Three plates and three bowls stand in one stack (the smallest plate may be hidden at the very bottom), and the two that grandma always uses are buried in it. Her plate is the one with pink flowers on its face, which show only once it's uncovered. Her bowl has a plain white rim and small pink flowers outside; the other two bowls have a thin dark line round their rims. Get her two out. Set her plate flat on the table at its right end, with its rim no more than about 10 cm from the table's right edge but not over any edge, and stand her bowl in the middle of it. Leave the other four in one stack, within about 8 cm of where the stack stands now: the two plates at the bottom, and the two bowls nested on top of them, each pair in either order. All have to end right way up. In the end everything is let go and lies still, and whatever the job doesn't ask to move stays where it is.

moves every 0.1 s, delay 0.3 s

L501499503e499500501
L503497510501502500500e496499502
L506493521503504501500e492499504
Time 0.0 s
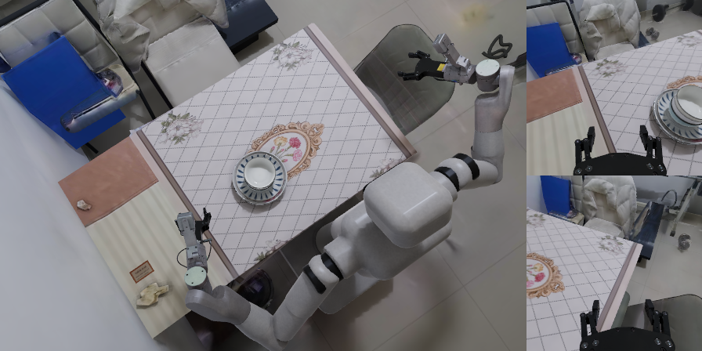C578 R619803412430556544551497586071e683812322 L444811289481558579597502522070e509815198

L509490531504506502500e488498506
L515488539505508502500e484497508
L519485545506509502500e481495510
L523484548506510501500e479493512
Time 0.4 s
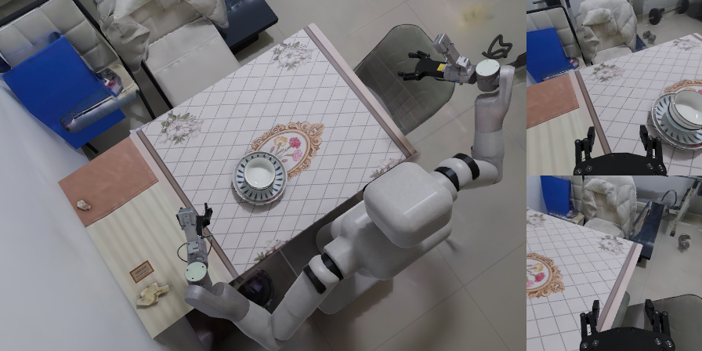C578 R619803412430556544551497586071e683812322 L446809296484555582598502518070e506814199

L528484550505510501500e476491513
L532485550504509500500e476489513
L535487548504509499500e475486513
L536491543502508498500e476484512
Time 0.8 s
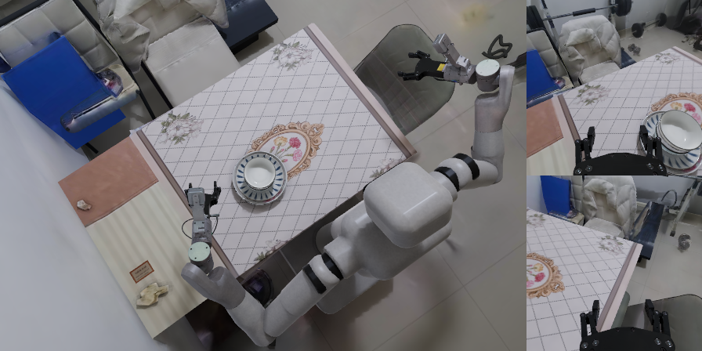C578 R619803412430556544551497586071e683812322 L455803316494547588600501506070e498811204

L536497538500507497500e476481512
L535502532498505497500e477479511
L532509525495503496500e479477509
L528515518493501496500e481476508
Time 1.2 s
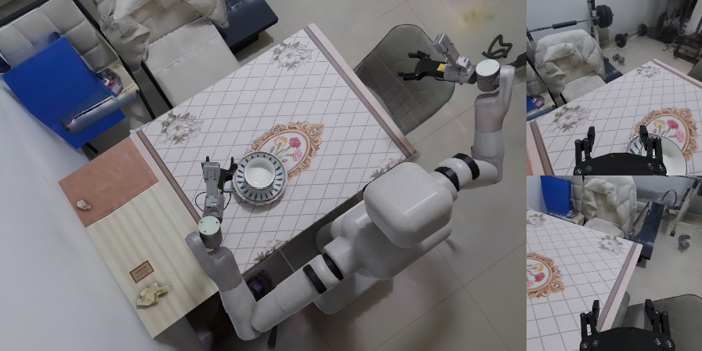C578 R619803412430556544551497586071e683812322 L470799334506544590600497495070e488805208

L522520511491499496500e483475506
L517525504489497496500e485475505
L510529497487495497500e488475503
L506532491486494497500e490475501
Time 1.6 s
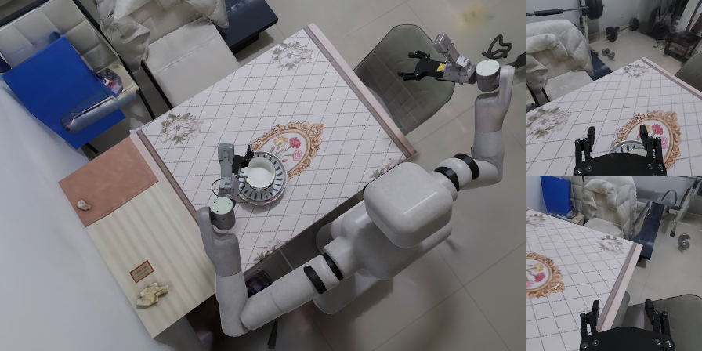C578 R619803412430556544551497586071e683812322 L482805342511551585599488495070e481796212

L501532486486493498500e493476499
L497532481486493499500e495479497
L495529478487493499500e497481496
L494526477488493499500e498483496
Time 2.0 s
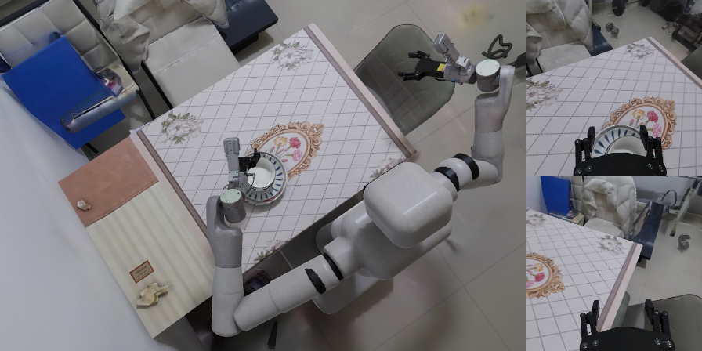C578 R619803412430556544551497586071e683812322 L484818339506567574598483507070e477787212

L494522477489493499500e499486496
L495518480491494499500e499489497
L496512485493496500500e499492498
L497507491496498500500e499495499
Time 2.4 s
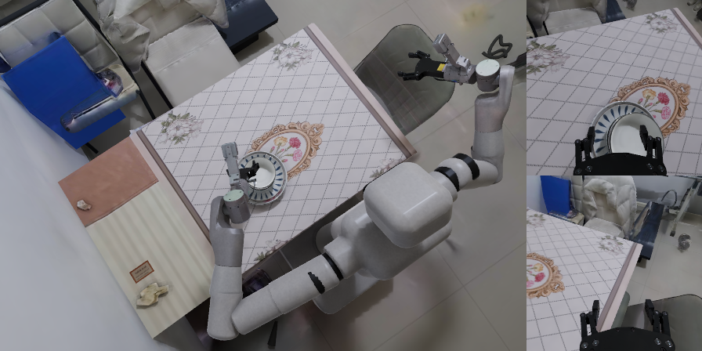C578 R619803412430556544551497586071e683812322 L482830329501579561596483520070e476780211

L499502497e500498500
hold
hold
hold
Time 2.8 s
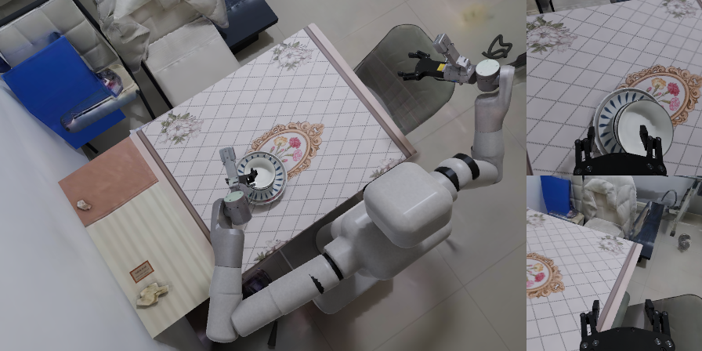C578 R619803412430556544551497586071e683812322 L481833325499583556596484525070e476778210

hold
L501505500500500500460
L502510501500500500460
L505514502499500500471
L505515502500500500490
L504515502
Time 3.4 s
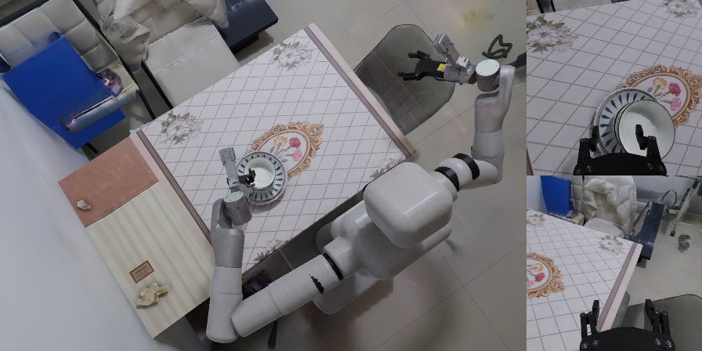C578 R619803412430556544551497586071e683812322 L481835325498583556596485525039e476778210

L505516501
L505512501
L504511501
L502512501
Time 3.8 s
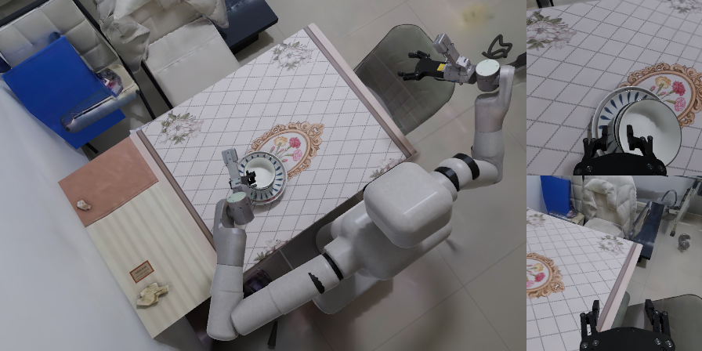C578 R619803412430556544551497586071e683812322 L483841326498583556596485525029e476780211

L503509500499500499471
L502503500499500499471
L500500501500500500484
hold
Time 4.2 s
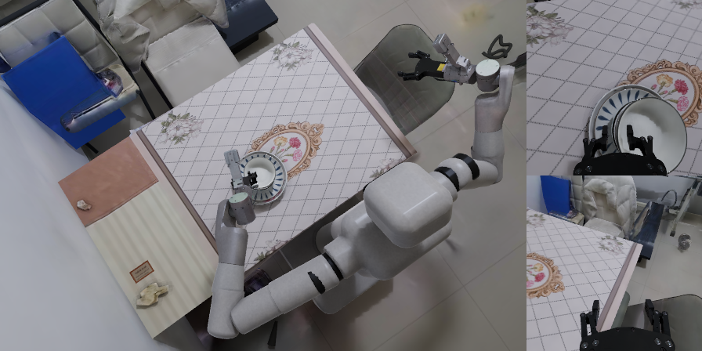C578 R619803412430556544551497586071e683812322 L484845326498583556596485526017e476782212

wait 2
L500495501
L500490501
L500477501
L499467501
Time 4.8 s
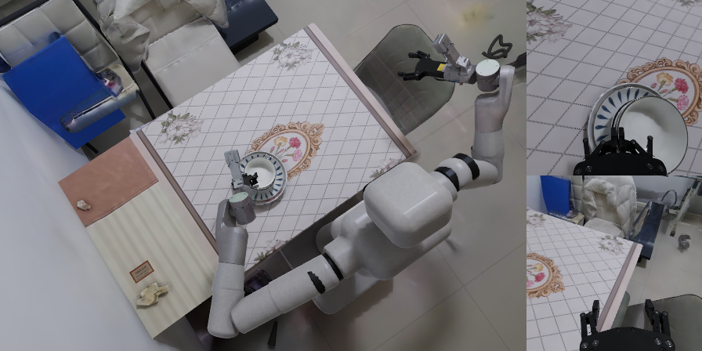C578 R619803412430556544551497586071e683812322 L484845326498583555595485526003e476782212

L497462502
L498462502
L498471502
L498480503
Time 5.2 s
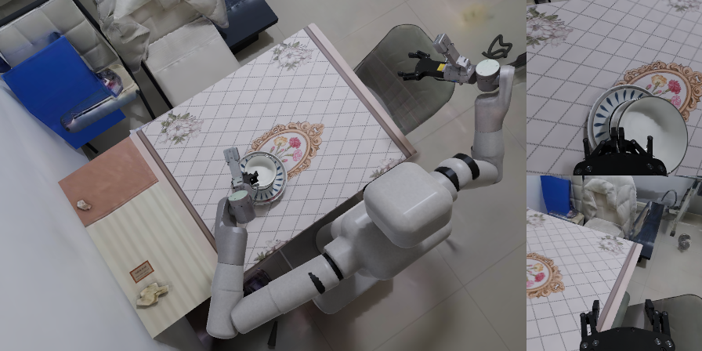C578 R619803412430556544551497586071e683812322 L484834326499584555595484526003e475781212

L498490501
L499495501e500495499
L500498501
L499498500
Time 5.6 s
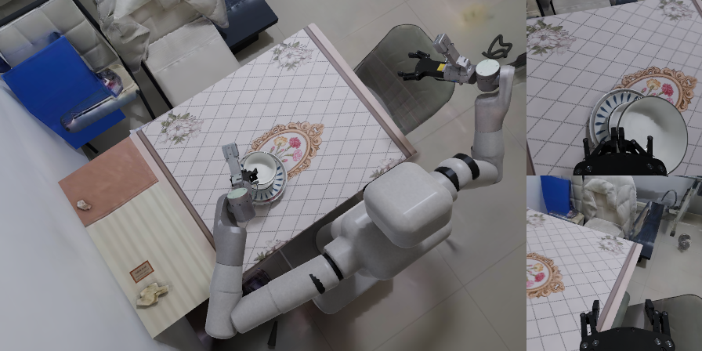C578 R619803412430556544551497586071e683812322 L484827326498583555595485526003e475779212

hold
hold
hold
hold
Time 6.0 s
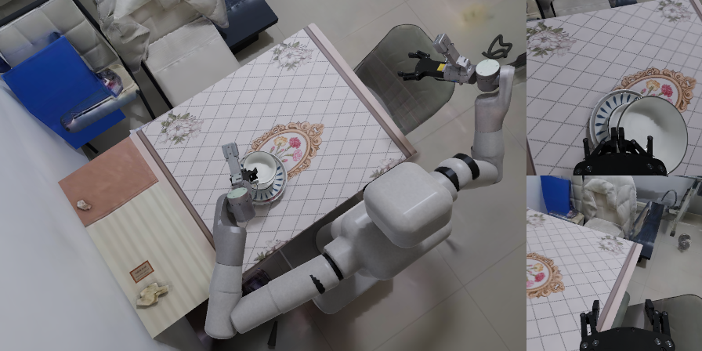C578 R619803412430556544551497586071e683812322 L484826326498583556596485526003e474779213

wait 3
L494501504501498499498e500502501
L476506511502492498498e499508506
L453515518503485498498e498517512
L436526520503479498498e498524517
L429538516501475497498e499528520
L428549509499474497498e501529522
L434554501498475498498e503529521
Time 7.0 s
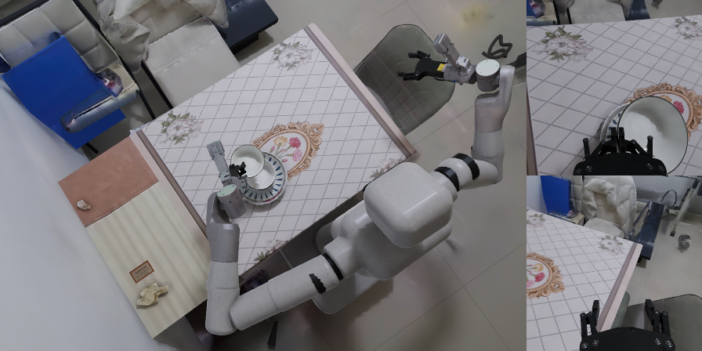C578 R619803412430556544551497586071e683812322 L466830333488580559588482543003e474784217

L446554493497478498498e504526519
L462547490496483498498e504520515
L479532492497490499498e503513510
L493514497498496499498e501506505
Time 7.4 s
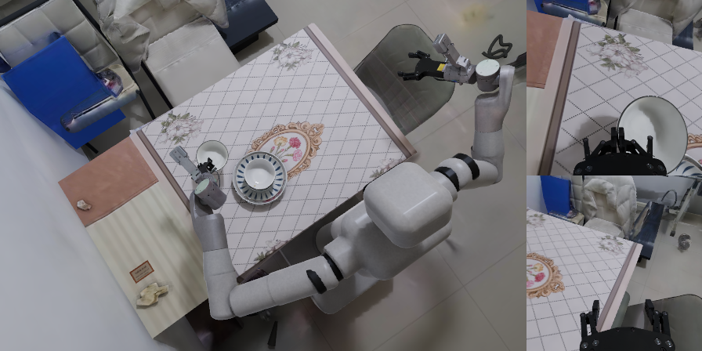C578 R619803412430556544551497586071e683812322 L438850334470581550567481571003e475794224

L500505499
hold
hold
hold
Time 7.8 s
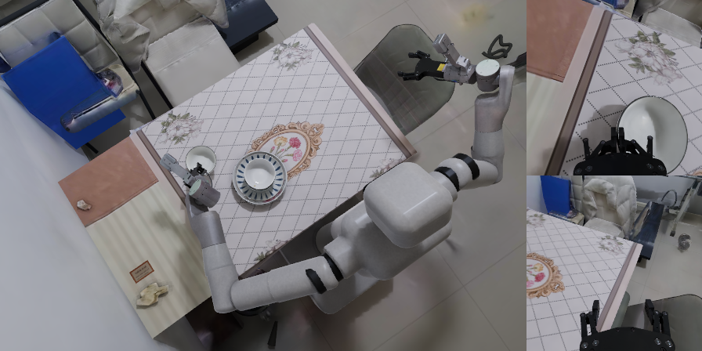C578 R619803412430556544551497586071e683812322 L433857332467583545560482578003e475798227

R498500500e499500500
R494501501500499502500e498502502
R486501502499498504500e495504503
R480502503499498506500e492506506
R473501504499498508500e489508507
R466502503498497509500e487509509
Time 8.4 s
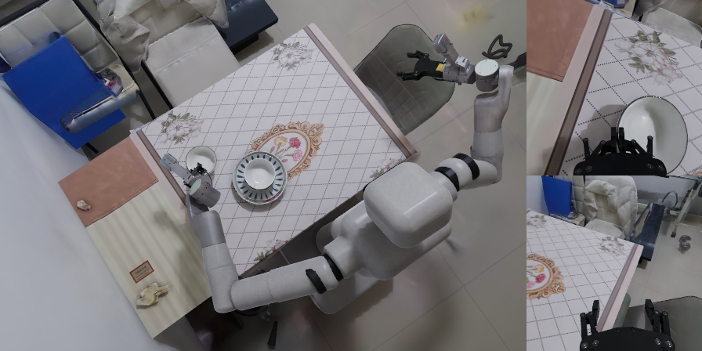C578 R617804413428554543550499586071e682813323 L433858332467583545560482578003e475798227

R459501503497496510500e484510512
R452499502497495511500e481511514
R446497501496495512500e479511516
R441495498496494513500e477510517
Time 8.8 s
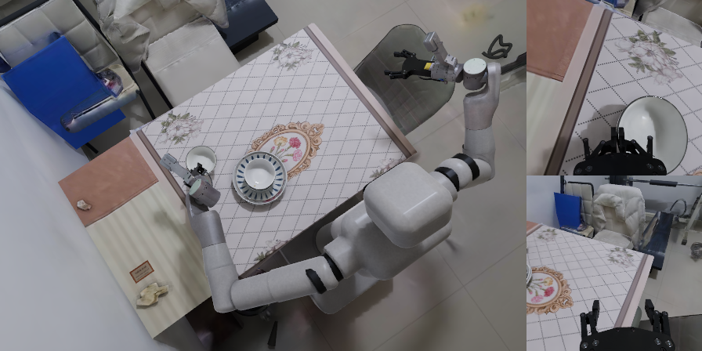C578 R603804414420546539547507588071e677816327 L433858332467583545560482578003e475798227

R436493494495493513500e474510518
R431492490494493512500e471508521
R427490486494492511500e469506523
R424488480493491509500e468504524
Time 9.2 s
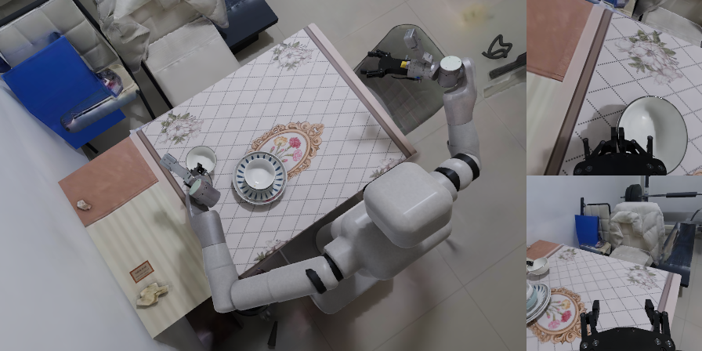C578 R580803414410533529537520590071e669820333 L433858332467583545560482578003e475798227

R423487474493491508500e466502525
R423487467493490506500e465499525
R424489461493489503500e464496525
R426491455494489501500e463493526
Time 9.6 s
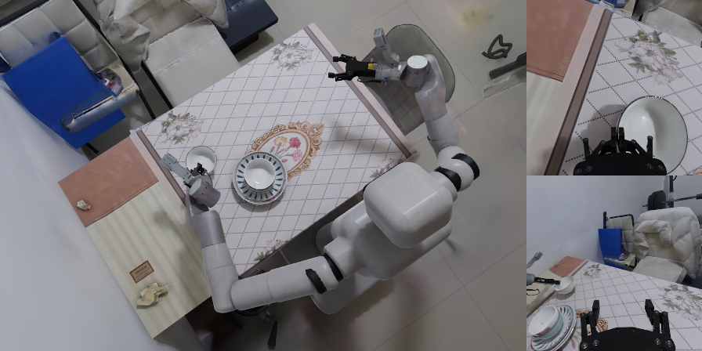C578 R549800406404523516524534591071e656822342 L433858332467583545560482578003e475798227

R430494449495489498500e464490525
R435499445496489495500e464486525
R442503443498489493500e464483524
R450509442500489490500e465481522
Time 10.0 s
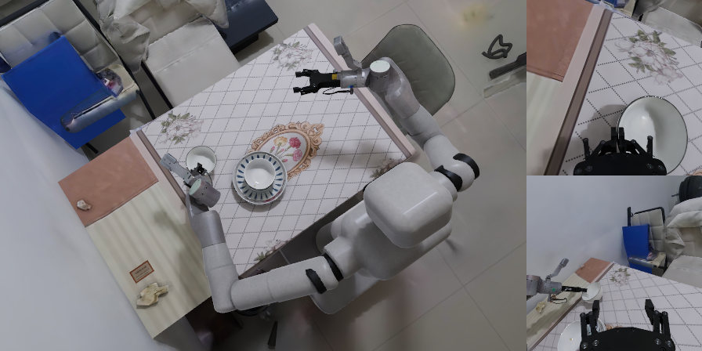C578 R520799388403524500511544589071e643820352 L433858332467583545560482578003e475798227

R458515442502490488500e466479521
R466521446504491487500e468477519
R475526451506492485500e470476517
R483529458507494484500e472475515
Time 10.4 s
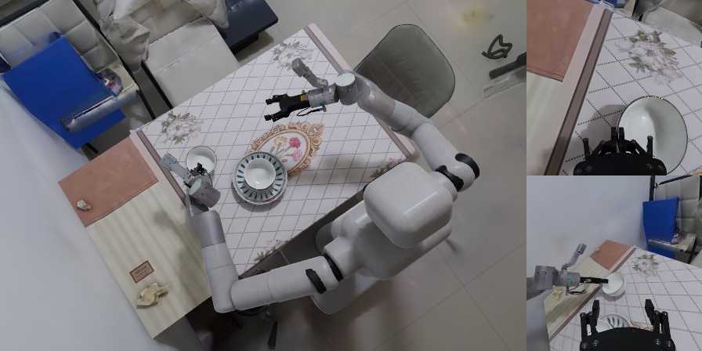C578 R499804365408537485505546589071e629813360 L433858332467583545560482578003e475798227

R490531465509494485500e475474514
R496532474510495485500e478474512
R501532483511497485500e479475510
R504530490511498487500e482477508
